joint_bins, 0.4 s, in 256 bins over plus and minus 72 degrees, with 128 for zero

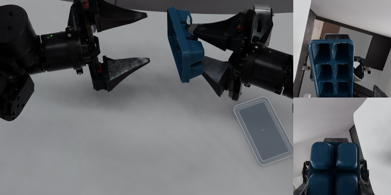R joints 14 117 45 57 -50 88, 399 -71 155, 42 89 -18, -26 -7 -96, 54. L joints -19 132 56 77 56 -104, 401 8 155, 24 -97 0, 26 7 96, 87. Camera 72 -24 684, 41 3 -91, 7 -100 0

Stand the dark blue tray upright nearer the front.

128 128 128 127 128 127 120 128 128 128 128 128 128 255
